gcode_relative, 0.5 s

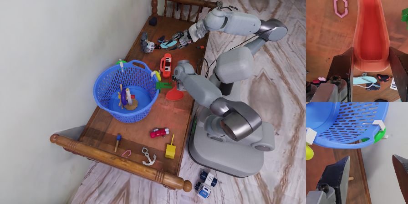R 396 -150 518, 75 16 -64, 66 -15 74, 38. L 291 -65 334, 12 -52 -85, 94 34 -7, 29. Camera 241 638 1180, 16 -49 -86, -95 -31 0

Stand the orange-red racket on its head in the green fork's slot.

T1 G91 G1 X0.0 Y0.0 Z0.0 A0.0 B0.0 C0.0 S38.4
T2 G91 G1 X-1.6 Y1.2 Z-7.5 A1.9 B-0.1 C-0.7 S0.0
